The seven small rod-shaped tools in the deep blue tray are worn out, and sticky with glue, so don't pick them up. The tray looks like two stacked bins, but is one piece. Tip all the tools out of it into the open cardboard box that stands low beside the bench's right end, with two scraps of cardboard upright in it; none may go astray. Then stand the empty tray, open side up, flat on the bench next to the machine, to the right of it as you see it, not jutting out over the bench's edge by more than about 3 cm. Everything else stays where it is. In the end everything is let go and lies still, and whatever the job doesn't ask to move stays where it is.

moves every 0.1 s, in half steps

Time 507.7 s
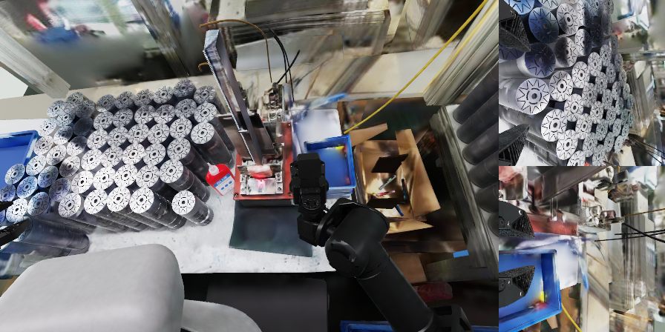C564 R509681329503557582600500496036e554654209 L317646295546559567583497445092e335640193

hold
hold
hold
hold
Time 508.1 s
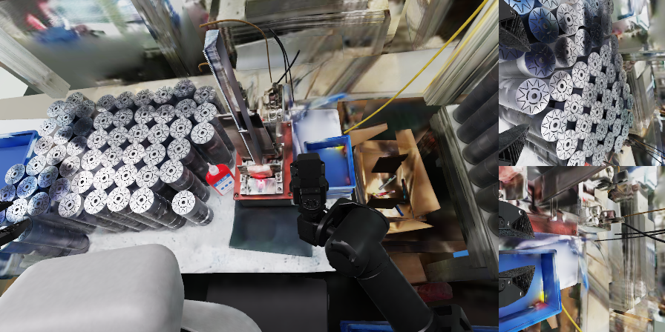C564 R509681329503557582600500496036e554654209 L317646295546559567583497445092e335640193

hold
hold
hold
hold
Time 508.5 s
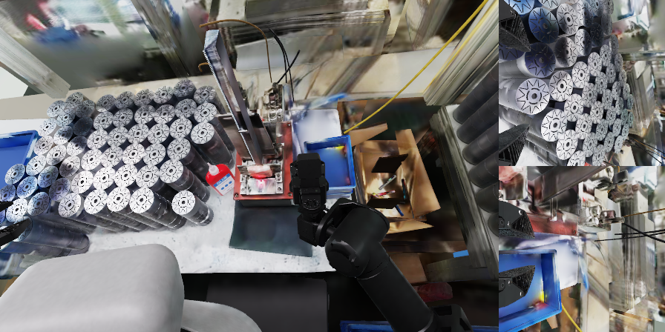C564 R509681329503557582600500496036e554654209 L317646295546559567583497445092e335640193

done
